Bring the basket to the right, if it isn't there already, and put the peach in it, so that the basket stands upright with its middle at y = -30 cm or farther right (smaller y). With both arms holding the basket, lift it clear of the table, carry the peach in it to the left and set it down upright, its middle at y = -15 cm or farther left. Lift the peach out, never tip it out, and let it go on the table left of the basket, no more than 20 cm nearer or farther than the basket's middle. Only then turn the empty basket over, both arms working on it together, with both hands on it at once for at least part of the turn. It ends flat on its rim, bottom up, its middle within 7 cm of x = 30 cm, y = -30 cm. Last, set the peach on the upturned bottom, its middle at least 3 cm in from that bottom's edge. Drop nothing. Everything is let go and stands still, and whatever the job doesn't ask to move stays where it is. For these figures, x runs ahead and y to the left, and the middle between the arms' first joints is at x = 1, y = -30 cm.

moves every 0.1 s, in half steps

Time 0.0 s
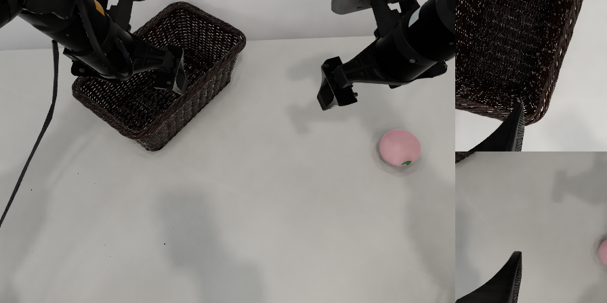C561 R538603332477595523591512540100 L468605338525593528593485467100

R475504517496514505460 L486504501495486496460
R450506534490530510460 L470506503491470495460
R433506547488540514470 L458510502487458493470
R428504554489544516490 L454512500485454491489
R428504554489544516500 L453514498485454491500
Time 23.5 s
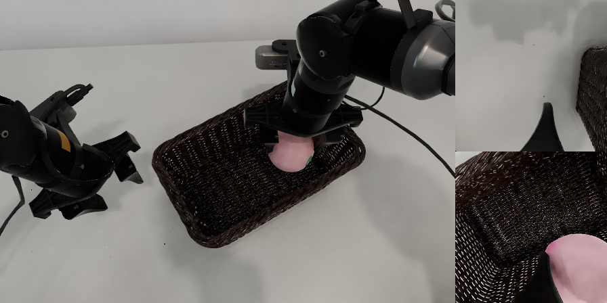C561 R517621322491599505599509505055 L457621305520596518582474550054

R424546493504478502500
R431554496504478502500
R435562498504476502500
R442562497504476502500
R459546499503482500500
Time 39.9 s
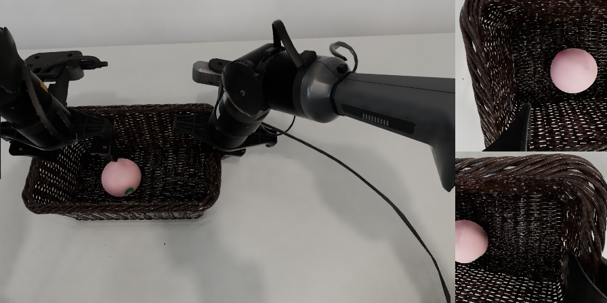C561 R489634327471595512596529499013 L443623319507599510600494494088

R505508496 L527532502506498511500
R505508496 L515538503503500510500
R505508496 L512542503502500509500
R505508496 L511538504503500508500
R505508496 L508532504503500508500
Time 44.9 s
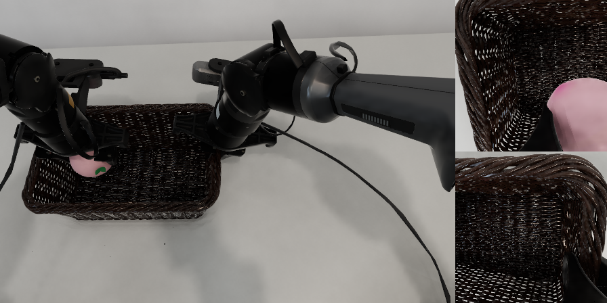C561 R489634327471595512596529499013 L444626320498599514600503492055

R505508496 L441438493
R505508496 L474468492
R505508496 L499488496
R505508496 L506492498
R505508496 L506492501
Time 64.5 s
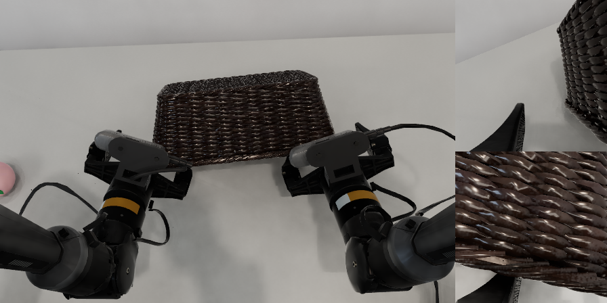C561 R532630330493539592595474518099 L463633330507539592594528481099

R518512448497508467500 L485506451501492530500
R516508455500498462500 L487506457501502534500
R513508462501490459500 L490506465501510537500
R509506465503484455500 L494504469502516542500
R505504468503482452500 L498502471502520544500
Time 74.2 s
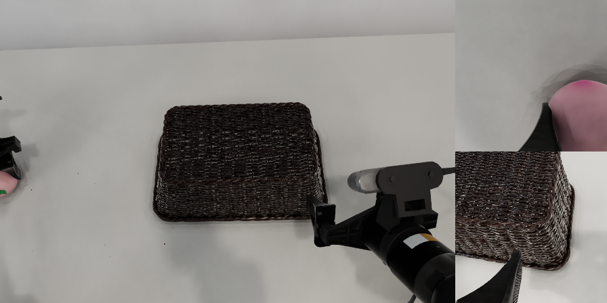C561 R535627304475564572597517519100 L393650323498600500593502537056

L500500500500500500490
L500500500500500500490
L500500500500500500495
L500500500500500500495
L510456500502502499495
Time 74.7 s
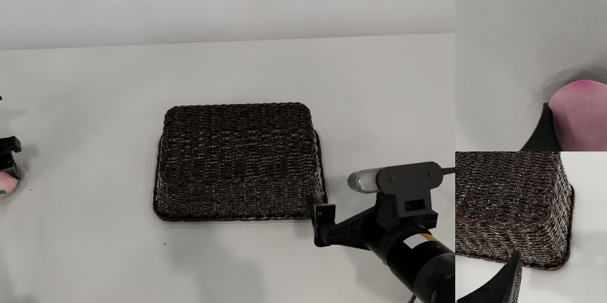C561 R535627304475564572597517519100 L393650323498600500593502537055

L520414500502502499505
L518422501
L512450503
L509480505
L506488508
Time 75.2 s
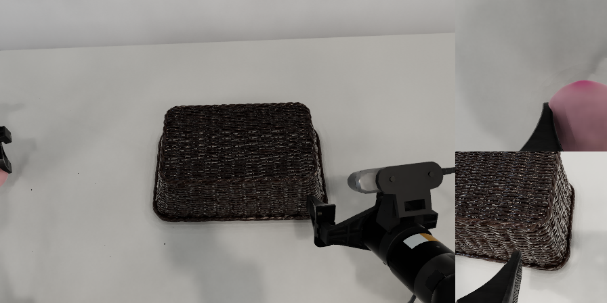C561 R535627304475564572597517519100 L394641322498600499593502536055

L505488509
L505488509
L505488509
L505492506
L504496502
hold
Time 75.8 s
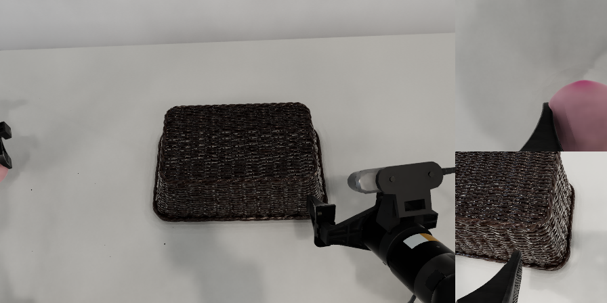C561 R535627304475564572597517519100 L395639323498600501593502536055

hold
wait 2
L537474502503504498500
L574448503505508496500
L592446501505510494500
L593458499504510495500
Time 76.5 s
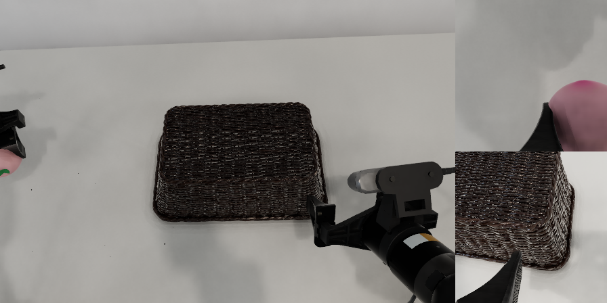C561 R535627304475564572597517519100 L404633325499600504595499532055

L586470499504508495500
L558484496
L558488496500504497500
L565486495500504497500
L579482497500506497500
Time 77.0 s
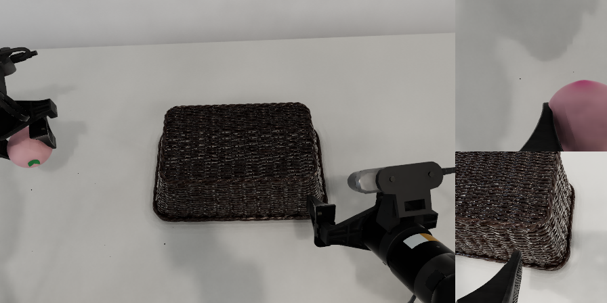C561 R535627304475564572597517519100 L420627326502600507596496527055

L558488496
L557486499502504496500
L565482502505504496500
L579478504505506496500
L559484505503504498500
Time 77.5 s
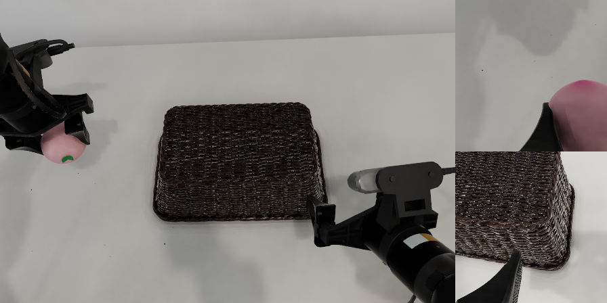C561 R535627304475564572597517519100 L435623325505600509597493522055

L558484503503504498500
L566484504503504498500
L579482504505506496500
L558488503503504498500
L558490503503504498500
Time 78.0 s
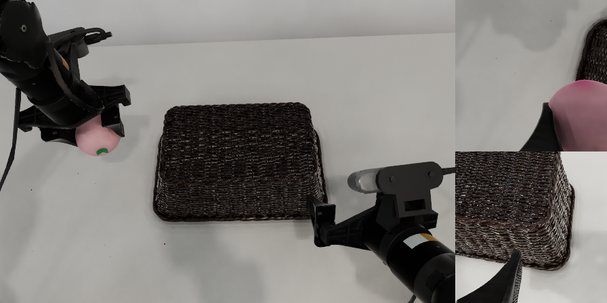C561 R535627304475564572597517519100 L449619326508599511598490519055

L566490504502506499500
L578490505502508499500
L556496504
L554498504503504500500
L562496505503504500500
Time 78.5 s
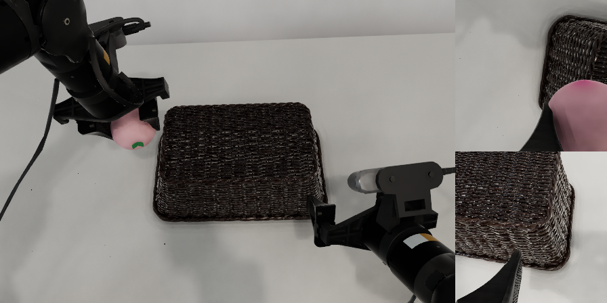C561 R535627304475564572597517519100 L462616326511599513598487515055

L576494507503506500500
L553498507504506502500
L553500507504506502500
L562500508504506502500
L576498509504508502500
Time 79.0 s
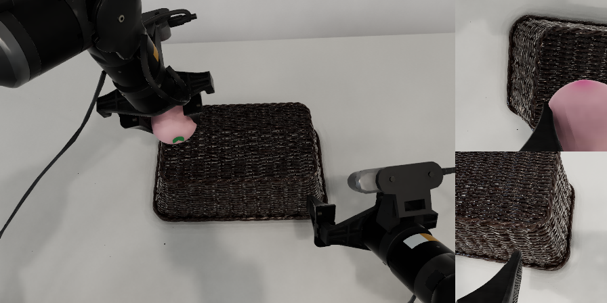C561 R535627304475564572597517519100 L476614327514598515598485510055

L553500507504506502500
L553504507504506502500
L560508509505504504500
L569508510505506504500
L555508508504506502500
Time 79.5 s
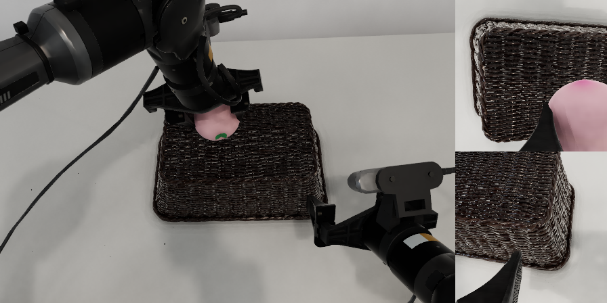C561 R535627304475564572597517519100 L493613327516597517598483505055

L532524508
L516536508
L510542510
L509542511
L505540509
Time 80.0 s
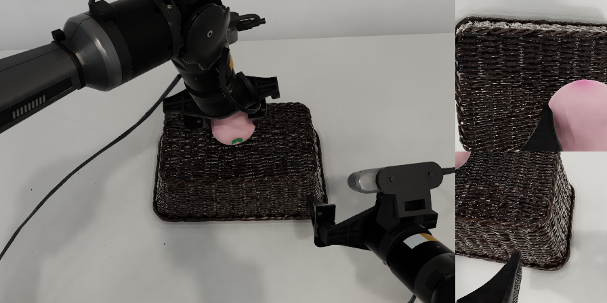C561 R535627304475564572597517519100 L497616327516597517598483504055

L503536508504502505500
L502534506
L502532506
L502534506
L501530507
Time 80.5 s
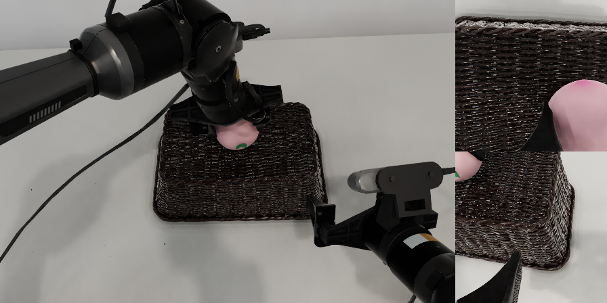C561 R535627304475564572597517519100 L498620328516597518598483504055

L498524507
L496520505
L496518505
L495518504
L495514504
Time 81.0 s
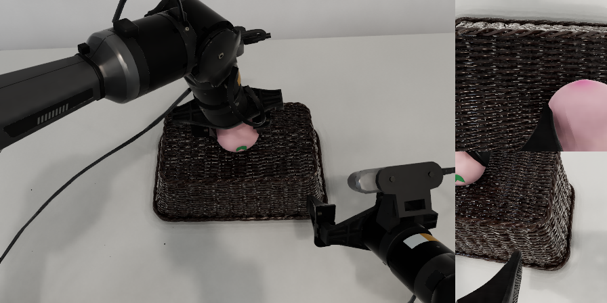C561 R535627304475564572597517519100 L498623328515597518599484503055

L497508502
hold
hold
hold
hold
L500500500502500499530
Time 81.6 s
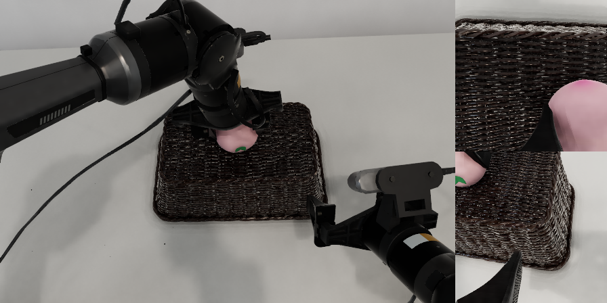C561 R535627304475564572597517519100 L498623328515597519599485503060

L500500500502500499530
L500500500500500500518
L500496500
L500496500
L500496500
L501496502
L490452490
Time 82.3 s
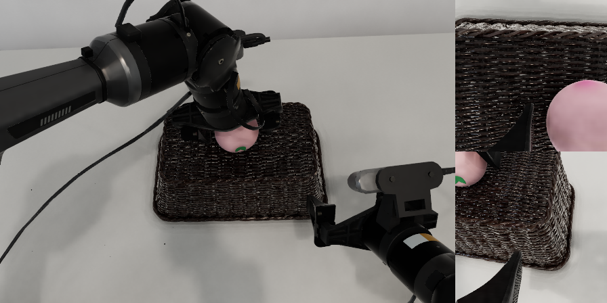C561 R535627304475564572597517519100 L498623328515597519599485503084

L480406480
L449390464
L423394451502502496500
L441438463
L466476479
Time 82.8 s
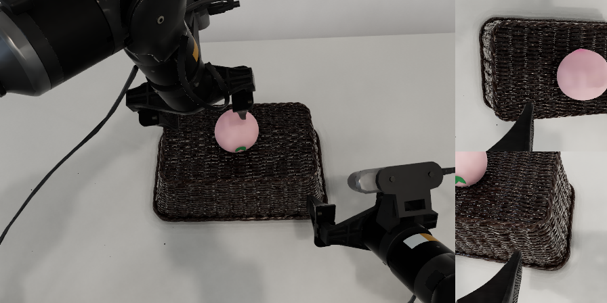C561 R535627304475564572597517519100 L488605323516596522599483503084

L489500489
L495506491
L495504491
L497504492
L498502494
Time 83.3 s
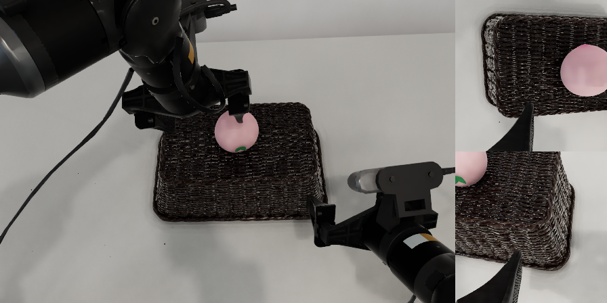C561 R535627304475564572597517519100 L488605321516597520599484502084

hold
hold
hold
hold
hold
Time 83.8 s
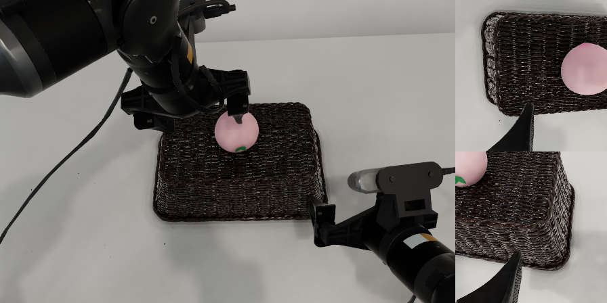C561 R535627304475564572597517519100 L487605321516597520599483502084

hold
hold
hold
hold
hold
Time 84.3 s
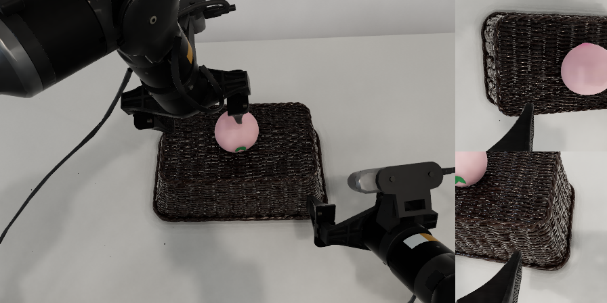C561 R535627304475564572597517519100 L487605321516597520599483502084

hold
hold
hold
hold
hold
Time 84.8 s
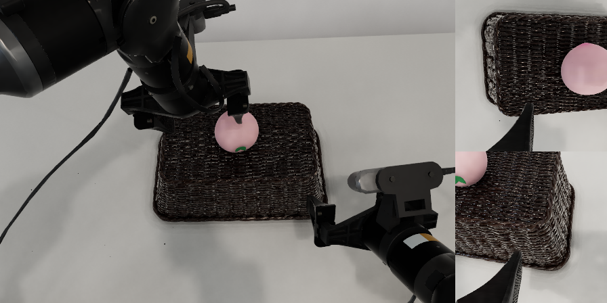C561 R535627304475564572597517519100 L487605321516597520599483502084

done
